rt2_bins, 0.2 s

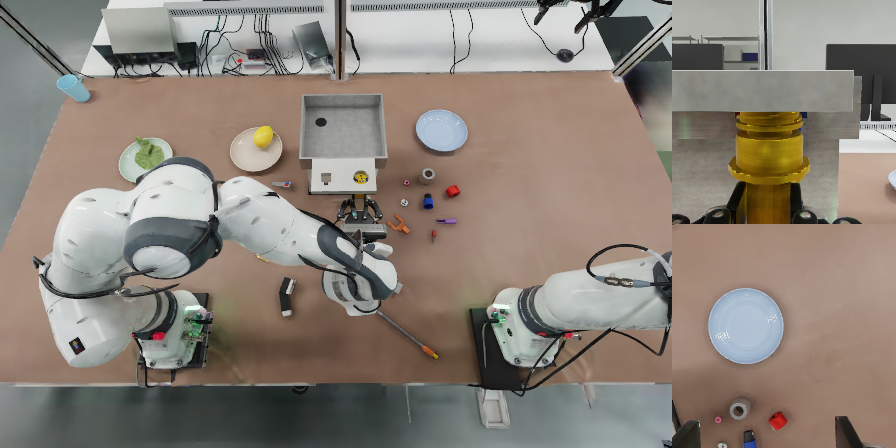R 586 -478 490, 6 2 -100, -25 -97 -4, 84. L 332 -46 172, 100 0 0, 0 -100 0, 26. Camera -54 20 937, 35 1 -94, -1 -100 -1

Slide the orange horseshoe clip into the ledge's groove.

0 128 128 128 128 128 128 1 128 128 129 128 128 128 254
